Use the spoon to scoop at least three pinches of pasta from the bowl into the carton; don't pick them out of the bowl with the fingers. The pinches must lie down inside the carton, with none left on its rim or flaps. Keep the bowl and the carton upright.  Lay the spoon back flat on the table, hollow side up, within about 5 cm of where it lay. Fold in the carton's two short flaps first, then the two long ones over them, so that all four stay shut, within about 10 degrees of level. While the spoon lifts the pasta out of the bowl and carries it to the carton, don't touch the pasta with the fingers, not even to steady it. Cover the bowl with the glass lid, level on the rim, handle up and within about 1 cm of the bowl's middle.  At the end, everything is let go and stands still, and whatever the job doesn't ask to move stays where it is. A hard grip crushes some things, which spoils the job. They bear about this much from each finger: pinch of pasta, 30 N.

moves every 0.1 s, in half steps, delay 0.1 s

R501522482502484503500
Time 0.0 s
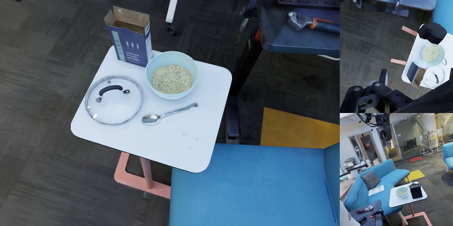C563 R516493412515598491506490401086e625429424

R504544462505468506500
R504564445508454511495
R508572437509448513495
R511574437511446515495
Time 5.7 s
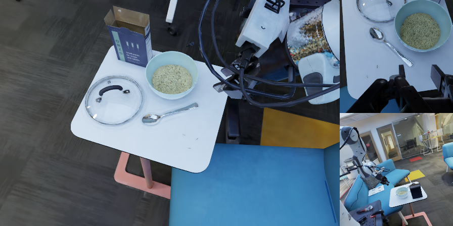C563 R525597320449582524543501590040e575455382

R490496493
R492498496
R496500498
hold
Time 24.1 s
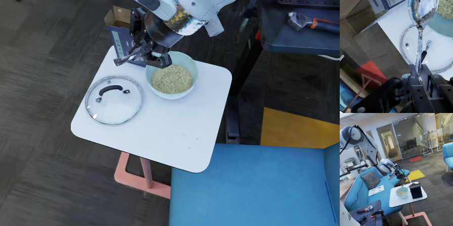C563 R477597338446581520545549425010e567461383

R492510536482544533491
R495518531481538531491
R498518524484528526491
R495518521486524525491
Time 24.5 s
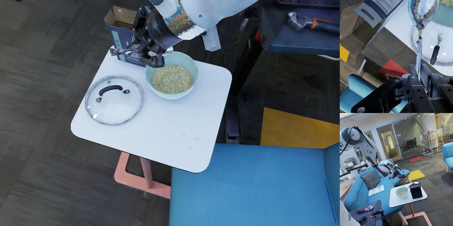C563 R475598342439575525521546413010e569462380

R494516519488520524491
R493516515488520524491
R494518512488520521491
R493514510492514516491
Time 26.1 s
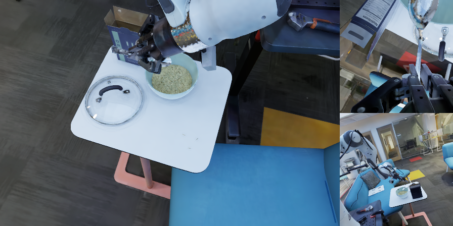C563 R474602343433568528501539408010e570466375

R502504506
R504502502
R504502502
R504500502
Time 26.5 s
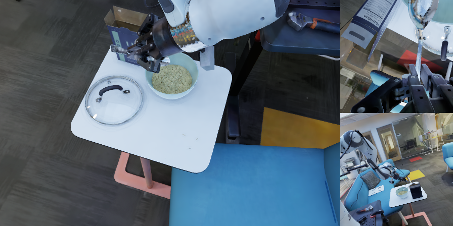C563 R474602344432567528500539408010e570466375

R504500502
R504500502
R504500502
R504500502
R504502502
R506502501
R506502501
R506502501
R507506500506498508491
R512512499513496518491
R513516498520494527491
R515518494522494533491
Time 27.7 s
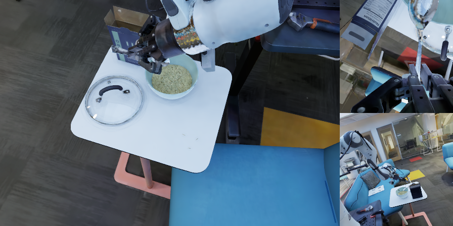C563 R474603344428563529500541409010e571468372

R513518491523492535491
R509518491523492535491
R502516493522494533491
R497518492521494532491
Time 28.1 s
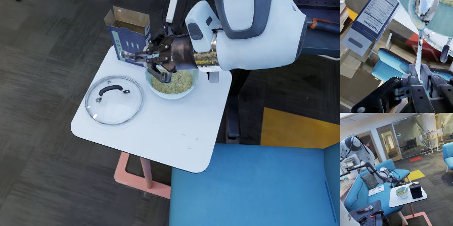C563 R478606343418547532496551414010e576474365

R491514491515496524491
R486516495509498516491
R483514497504500509491
R481514501505500506491
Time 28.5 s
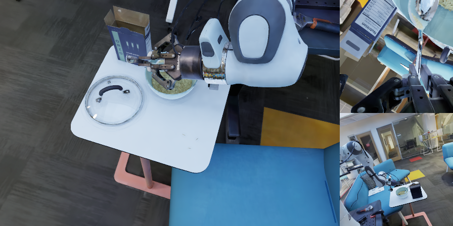C563 R479608342412536533492556418010e579480359

R482516503504500505491
R485518503
R488514501
R490510500
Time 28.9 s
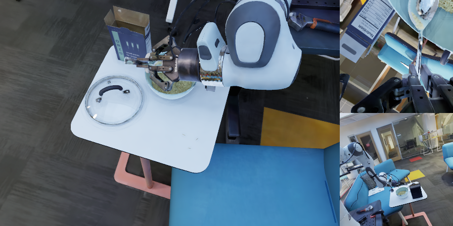C563 R478610343412534532492557418010e578483358

R492506499
R492502499
R493502500
R494504502
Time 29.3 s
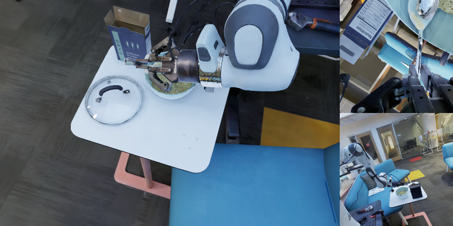C563 R477610343411533532492557418010e578484358

R496504501
R496504501
R496502501
R497502502
R497502502
R497502502
R497502502
R497502502
R497504502
R498504501
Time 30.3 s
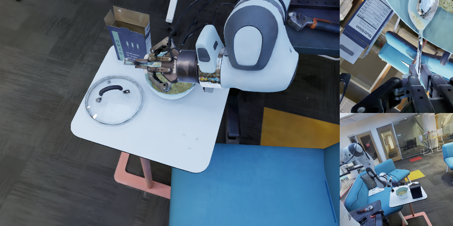C563 R477610343411533533491557418010e578484358

R498504501
hold
hold
hold
hold
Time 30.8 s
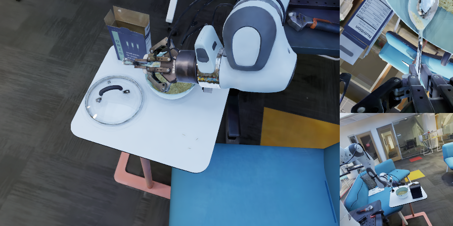C563 R476611343411532533491557418010e578485358

hold
hold
hold
hold
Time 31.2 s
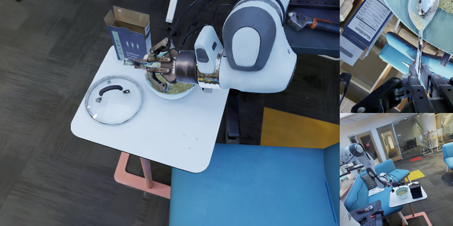C563 R477611343411533533491557418010e577485358

R502508499
R502516499
R502520499
R500522500499504498491
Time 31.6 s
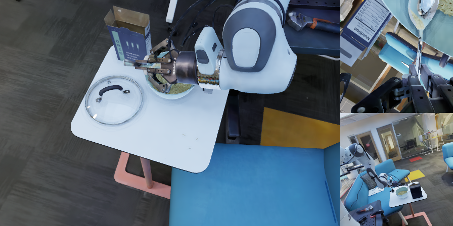C563 R477612343412533533491557419010e577485358

R502518496
R504518492499506496491
R514520485500508493491
R522520479501508492491
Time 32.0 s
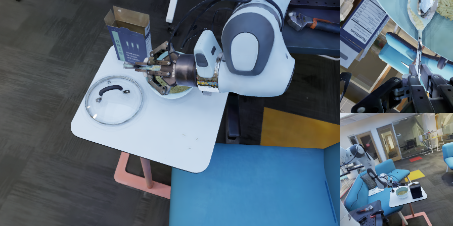C563 R477613342412533534491558419010e577487358

R529522472501508492491
R532520472501508492491
R532520472501506492491
R532518472501506492491
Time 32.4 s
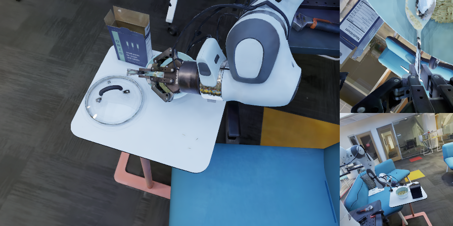C563 R480614338414535536491560420011e577488358

R532518472501504492491
R533516471501504492491
R533516471500502493491
R535516470501502494490
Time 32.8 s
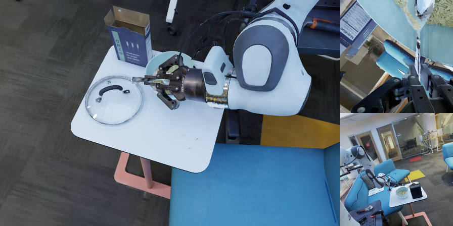C563 R483616333415538537493561421011e577488357

R534512472499500491490
R536510474495500489490
R535506477490500483490
R535500480486502478490
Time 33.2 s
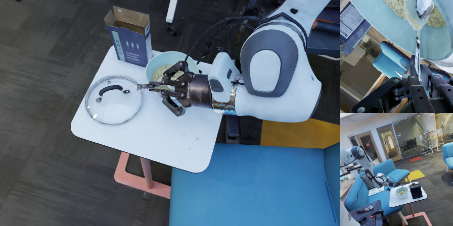C563 R487616329416540536496561421011e578488357

R535498480483502473490
R534494485482502471490
R526492501476504468490
R519494513472506466490
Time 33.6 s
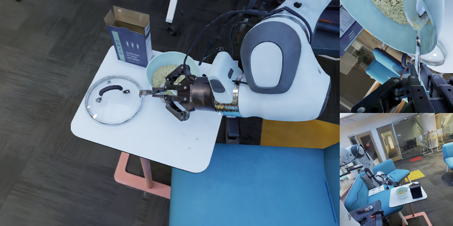C563 R489616325420550533501556417011e576485359

R517494523468508464490
R514494527467510462490
R514492527467510462490
R516490525467510462490
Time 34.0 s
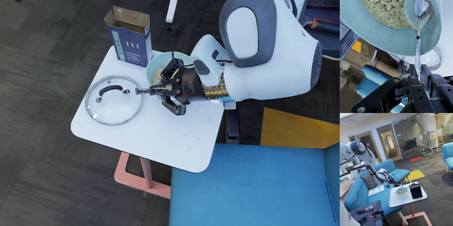C563 R487617326430565528505544410011e571479366

R518494524468512464490
R519498523468512464490
R523502521470512465490
R521502519470512465490
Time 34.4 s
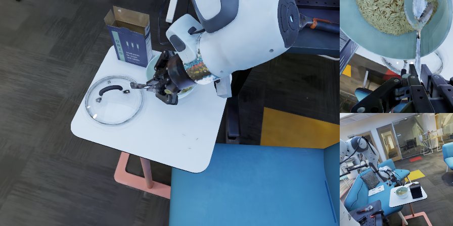C563 R485617330443579520506529404011e564475374

R520502517470512465490
R519500516470512465490
R507486522472508468490
R495472531476506470490
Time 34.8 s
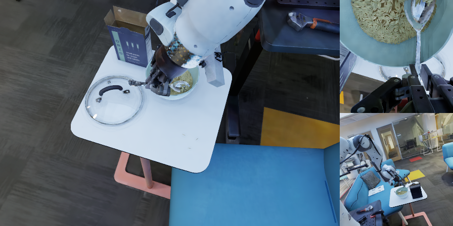C563 R484619333457590512504515401011e558474383

R484458536478504474490
R481450539480502475491
R496458525485500483491
R511472512490500490491
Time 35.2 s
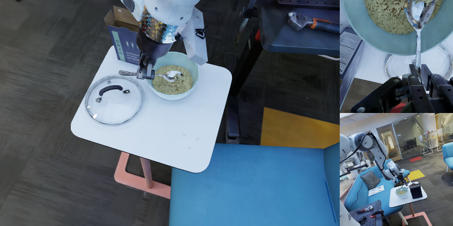C563 R478615339469595505503506400011e552472394

R526486498494500495491
R535492490495500496491
R532492489
R527490493
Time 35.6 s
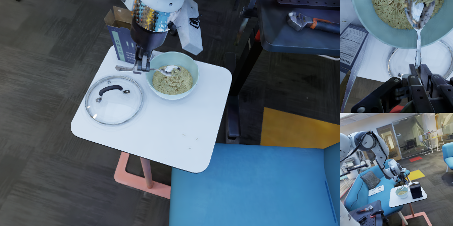C563 R477614340472596502503503400011e550471398

R522490496
R522490496
R522490496
R522490496
R522490496
R522490496
R519490499
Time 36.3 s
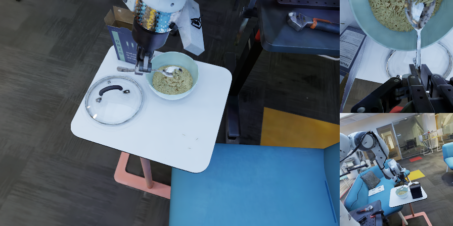C563 R478614339472596501503502400011e551471398

R511492502
R504494505
R499498506
R498500504
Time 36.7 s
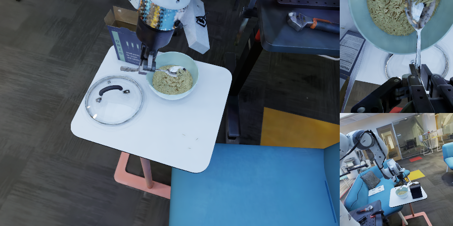C563 R480612339473596501503502400011e552469398

R497502502
R497502502
R496504501
R496504501
R496504501
R496504501
R496504501
R497504500
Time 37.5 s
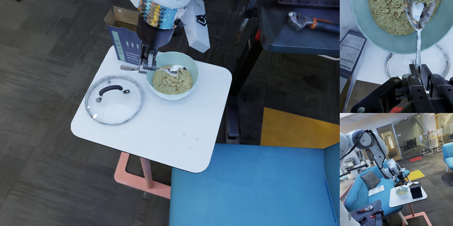C563 R480612339472596501503502400011e552469398

hold
hold
hold
R490472500499490498491
R482442499496482498491
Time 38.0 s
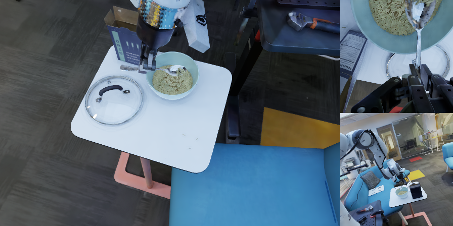C563 R480612339472596501503502400011e552468398

R476414500495474496491
R474396504495470496491
R469398515496466495491
R466404525498462494491
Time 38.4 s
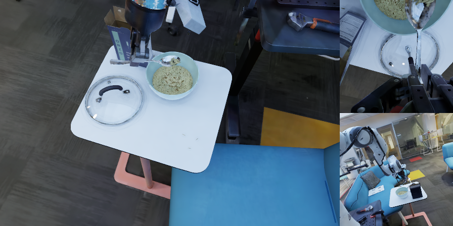C563 R474599338473596493518498402011e553464406

R465430530495458494491
R465450530489454495491
R462472533486452495491
R458486531482452496491
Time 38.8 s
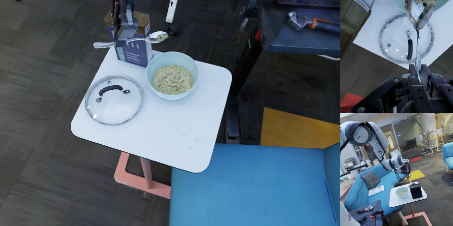C563 R469590341476596485536494407011e552461416

R453498524480454497491
R450502517480460497491
R449502508480466497491
R457500499486478498491
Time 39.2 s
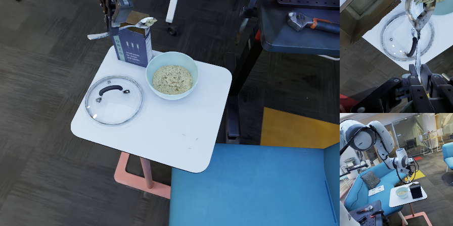C563 R464589347481594473556488418011e549466429

R459498495488482497491
R464494494490484497491
R463492497490484497491
R462490503490484497491
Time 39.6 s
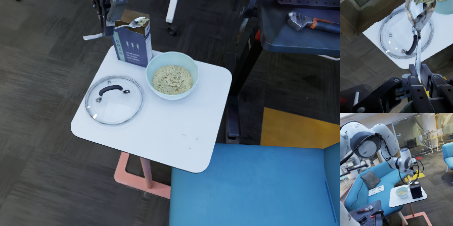C563 R461590348485593467564483425011e546471436

R462490506490486497491
R461490508490486497491
R463490507492488499491
R468490504493492498491
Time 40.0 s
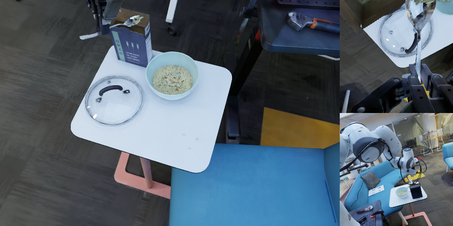C563 R459590349488592463569481430011e545475439

R474490502496496498491
R477488499
R480488500
R478486501
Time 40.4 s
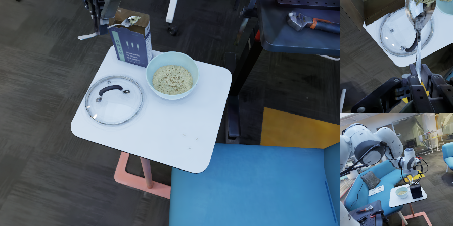C563 R458590349489591461571480432011e544477441

R480486503
R480488503
R480488503
R480488503
R480488503
R480488503
R482490503
R487494502
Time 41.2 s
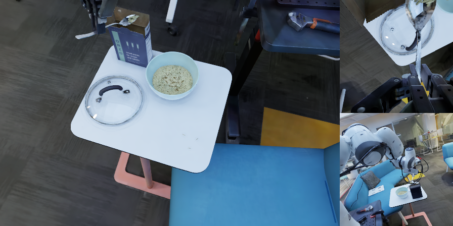C563 R456589349489592461571480433011e544478441

R494498502
hold
hold
hold
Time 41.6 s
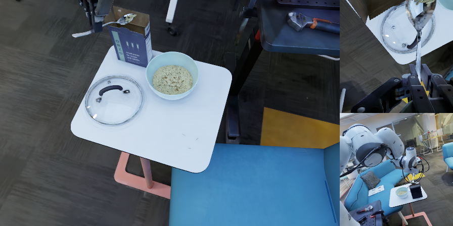C563 R455589349489591461571479433011e543479442

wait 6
R498500504486500495491
R497498510476500490491
R495498514466500488491
R493500518462500486491
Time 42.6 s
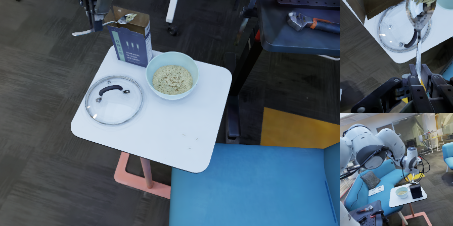C563 R455588350492589456571474434011e543482445

R492500513459500485491
R492500506457500485491
R491498501457500485491
R492498499457500485491
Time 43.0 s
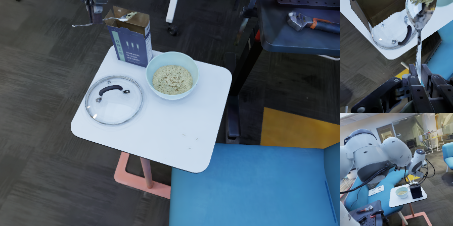C563 R455588354499578438568454442011e544493457

R490498500457500485491
R490498500457500485491
R488500501457502485491
R488500504457502485491
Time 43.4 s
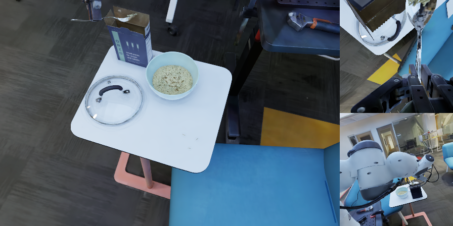C563 R454588356505563423563438454011e546505464

R488500504457502485491e504570505
R488500504457502485491e499562496
R489500498470500490491
R487500499476500490491
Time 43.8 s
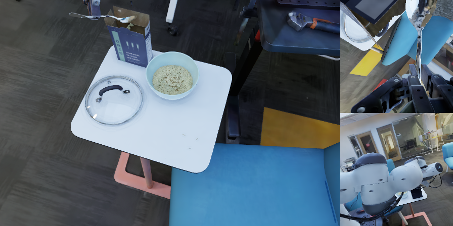C563 R453588359509547412558426466011e547514467

R488500501475500489491
R489498498479500491491e488512477
R488502501475500489491e486516471
R490506503473500487491
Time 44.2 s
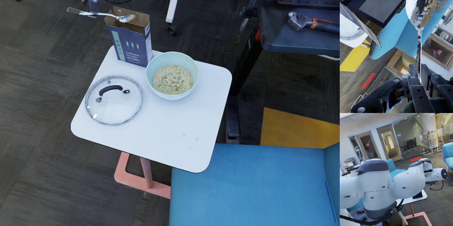C563 R452586360510533406555419477011e547520466

R490512503483498490491
R490516497491498494491
R492516493e484492472
R495512489e485484476
